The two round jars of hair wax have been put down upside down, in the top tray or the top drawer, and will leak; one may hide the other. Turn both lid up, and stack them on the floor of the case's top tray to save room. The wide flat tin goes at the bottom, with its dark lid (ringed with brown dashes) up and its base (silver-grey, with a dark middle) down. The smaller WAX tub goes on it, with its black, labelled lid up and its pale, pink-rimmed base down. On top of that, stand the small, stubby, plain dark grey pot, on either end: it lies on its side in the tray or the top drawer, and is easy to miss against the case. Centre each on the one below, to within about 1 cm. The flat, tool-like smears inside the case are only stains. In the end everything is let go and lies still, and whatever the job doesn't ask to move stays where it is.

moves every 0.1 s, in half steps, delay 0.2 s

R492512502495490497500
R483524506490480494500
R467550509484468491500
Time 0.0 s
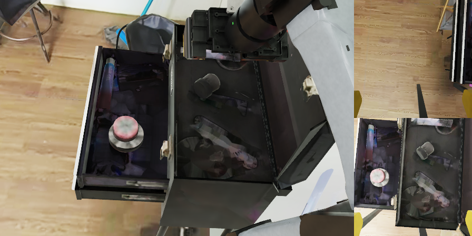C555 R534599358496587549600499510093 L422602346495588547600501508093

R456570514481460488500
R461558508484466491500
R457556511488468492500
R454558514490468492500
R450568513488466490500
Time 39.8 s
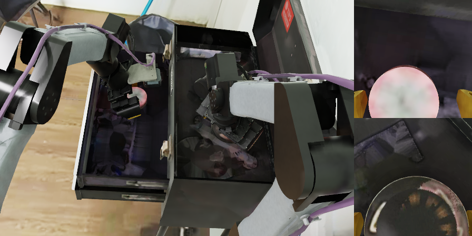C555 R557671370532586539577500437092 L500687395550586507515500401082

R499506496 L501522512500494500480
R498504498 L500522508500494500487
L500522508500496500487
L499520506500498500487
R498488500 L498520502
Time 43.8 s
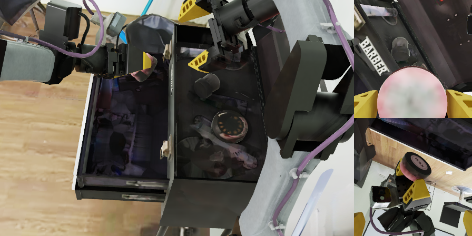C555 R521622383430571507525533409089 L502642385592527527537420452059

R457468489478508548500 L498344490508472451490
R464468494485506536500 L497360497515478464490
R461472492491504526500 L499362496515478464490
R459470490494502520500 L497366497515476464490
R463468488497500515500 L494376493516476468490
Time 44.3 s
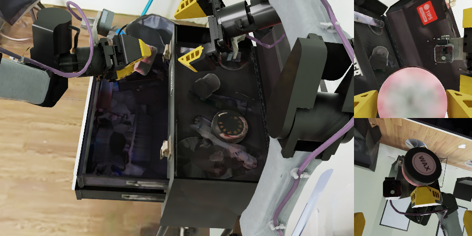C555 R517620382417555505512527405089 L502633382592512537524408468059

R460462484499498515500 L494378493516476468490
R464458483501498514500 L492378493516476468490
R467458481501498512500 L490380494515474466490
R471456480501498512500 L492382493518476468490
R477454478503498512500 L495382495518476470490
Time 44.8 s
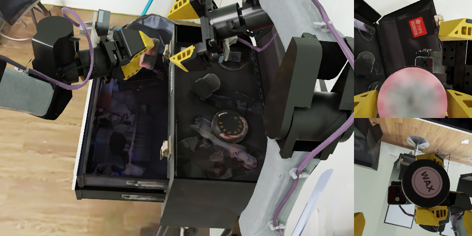C555 R514622384416554505510525404089 L504629382588503547514403479059

R481456478503498512500 L493384495521480473490
R483458477503496512500 L489390494524484478490
R483458477501496512500 L484394493527486484490
R483458477501496512500 L484398493528490488490
R485462479500496510500 L486400491528492490490
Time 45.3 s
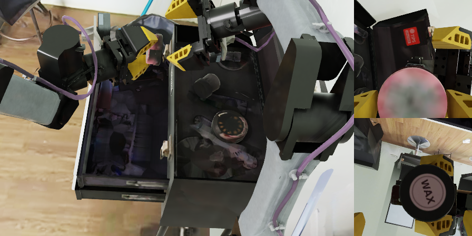C555 R513621384415553506509526404089 L506626382584498554506401486059

R488472484499498506500 L487400488530492489490
R494488489 L487408488529494492490
R499498494 L492430490521496493490
L494462493512498497490
L498488498
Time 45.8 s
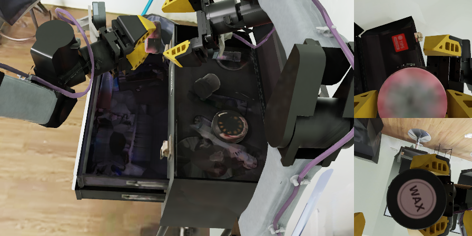C555 R510616381413549505510528404089 L504617381582489557503403477059

L500504500
L500506502
L500506502
L500506500
L500506500
L500506500
L500506500
L500506500
L500506500
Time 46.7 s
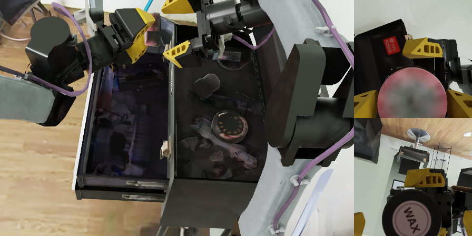C555 R510616381413549505510526404089 L504613381581486557502404473059

L500506500
L500504500
hold
hold
hold
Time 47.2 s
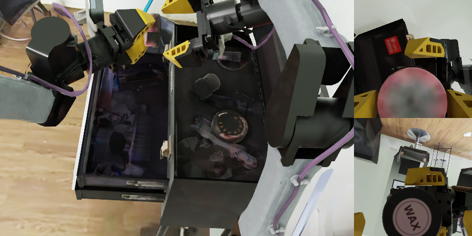C555 R510616381413549505510526404089 L504614381581487557502403474059

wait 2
R497498503
R493496504
R484496503
R476496503
R472496502
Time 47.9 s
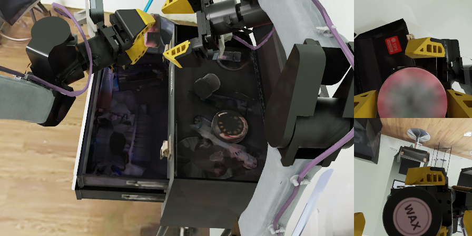C555 R510616381413549505509526404089 L504614381581487557502403474059

R478496503
R482496504
R482498504
R482498502
R484500501
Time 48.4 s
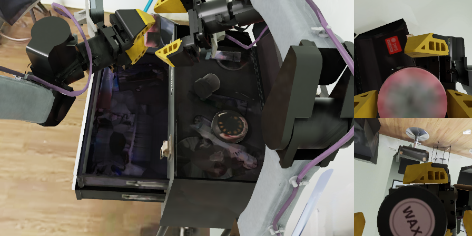C555 R506615380413549503510524403089 L504614381581487557502403474059

R486500503
R491500504
R493500504
R494498501
R496500501
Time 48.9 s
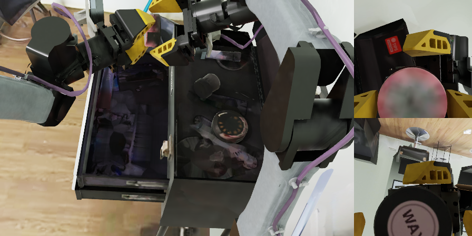C555 R504615380413549504509524403089 L504614381581487557503403474059

hold
hold
hold
hold
hold
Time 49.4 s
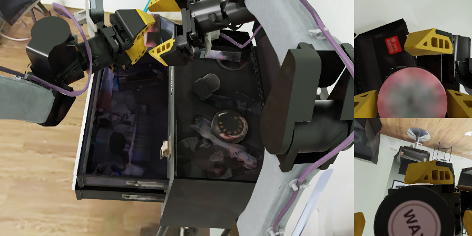C555 R504615380413549505510526404089 L504614381581487557503403474059

hold
R500500498500500500460
R500500498500500500460
R500498500500500500476
R500498500500500500487
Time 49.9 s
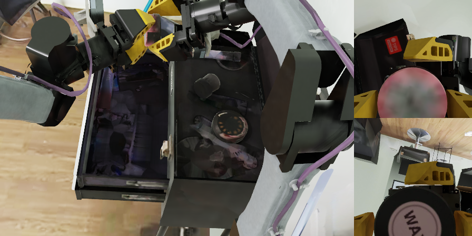C555 R504615380413549505510526404064 L504614381581487557503403474059

R500498500500500500487
R500498500500500500487
L500500500500500500525
L500500500500500500525
L500500500500500500518
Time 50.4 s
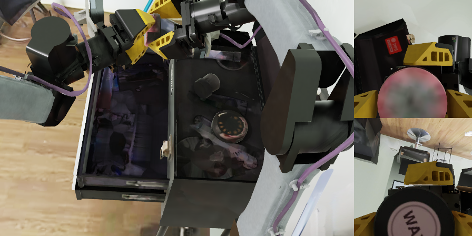C555 R504616380413549505510526404059 L504613381581487557502403474062

hold
R498496500 L500504502
R498496500 L500504502
R502496500 L494504501
R504496501 L488504501
R511496502 L471506498
R519496502 L452506496
R533500503501498494490 L458502495
R546506502502498483490 L476496493
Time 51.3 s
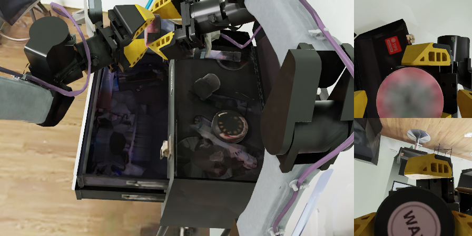C555 R504616380414550505510526404059 L502614381581487557503403474083

R552516505503500469490 L496494491
R552538503500502455490 L500498492
R547552500499502447490 L499500494
R545556498497502441490 L499500494
R547560498497502439490 L497500497
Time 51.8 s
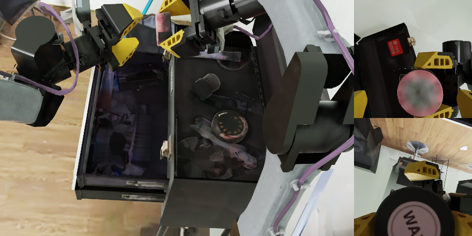C555 R510614380421561508513529405059 L498614381581487558503404473083

R544560495499500437490
R545564492499500439490
R551564491501500438490
R557564490503502438490
R562568484502502436490
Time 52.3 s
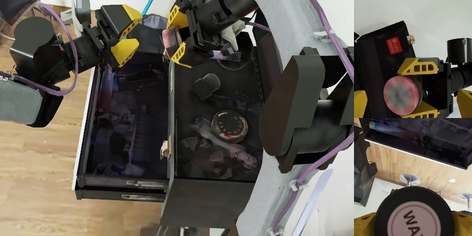C555 R516622379445583510520524405059 L498614380581487557502404474083

R568564483504502436490
R571556489509502437490
R576556494511502436490
R581556495513502436490
R589558497512502434490
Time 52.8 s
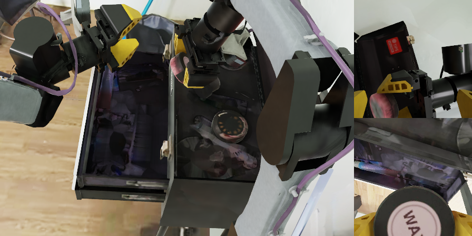C555 R524634373479597508529514405059 L498614380581486557502403474083

R597558495512502434490
R577536504514502450490
R581532505514502450490
R585530506516500450490
R579528503511498455490
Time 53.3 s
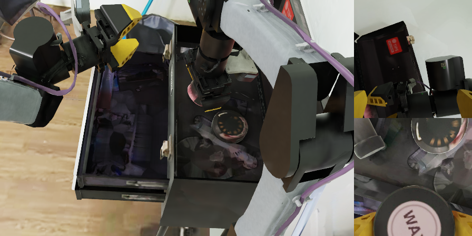C555 R535644370506599510532508405059 L498613380581486557502403474083

R587528504510498451490
R595526506511496446490
R591524503510496451490
R585522504508496453490
R578520512509498457490
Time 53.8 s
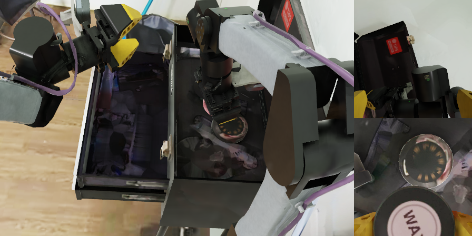C555 R547653367530594514534503406059 L498613380581486557502403474083

R566512512506498464490
R554518511506500472490
R543522509503500477490
R538530504502500479490
R535528503500500482490
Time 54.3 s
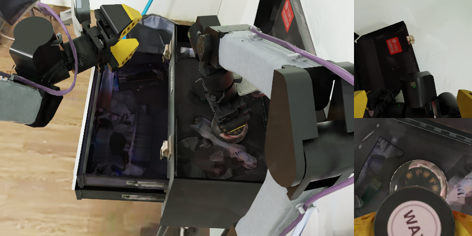C555 R552657368539590518536503407059 L498613380581486557502403474083

R533522503498500482490
R533522503498500482490
R533524503496500482490
R534530499494500481490
R534532499494500481490
